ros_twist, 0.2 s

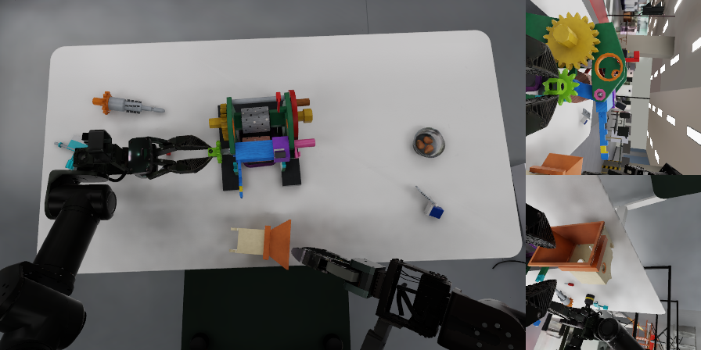R 250 -76 130, 34 78 -53, 5 54 84, 38. L 463 118 116, 5 -100 0, -100 -5 8, 20. Camera 284 -8 867, 17 1 -99, -3 -100 -1

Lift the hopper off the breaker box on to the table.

right_twist: {linear: {x: 0.013, y: 0.028, z: -0.020}, angular: {x: 0.00, y: 0.00, z: 0.00}}
right_gripper: {position: 0.039}
left_twist: {linear: {x: 0.002, y: -0.021, z: -0.002}, angular: {x: 0.00, y: 0.00, z: 0.00}}
left_gripper: {position: 0.006}
